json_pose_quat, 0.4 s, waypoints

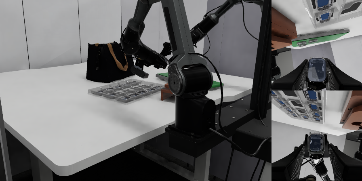R 346 -12 150, 12 88 -47, -97 0 -24, 49. L 352 14 129, 9 -89 -44, 97 -2 24, 36. Camera -343 810 302, 70 -66 -27, -68 -73 0
{"right": {"position": [0.346, -0.012, 0.150], "rotation": [0.432, -0.648, 0.560, 0.283], "gripper": 0.049}, "left": {"position": [0.352, 0.014, 0.129], "rotation": [0.436, 0.650, 0.546, -0.298], "gripper": 0.036}}

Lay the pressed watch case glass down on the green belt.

{"right": {"position": [0.347, -0.007, 0.144], "rotation": [0.435, -0.645, 0.561, 0.283], "gripper": 0.050}, "left": {"rotation": [0.435, 0.652, 0.543, -0.303], "gripper": 0.031}}
